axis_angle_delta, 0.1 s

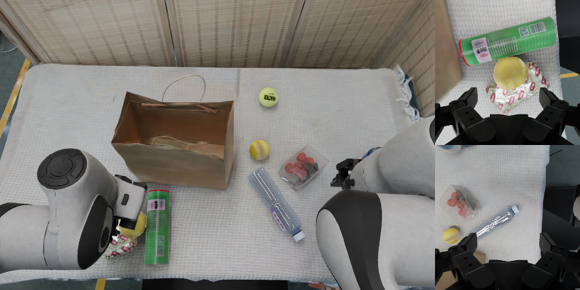R 331 -259 310, 0 1 -100, -100 3 0, 85. L 337 220 166, -2 2 -100, -98 19 3, 85. Camera 209 -13 906, 39 0 -92, 1 -100 1

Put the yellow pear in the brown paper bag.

left position: -0.9 0.1 -3.7; rotation: -0.13 -0.21 0.97 7.3; gripper: 8.5
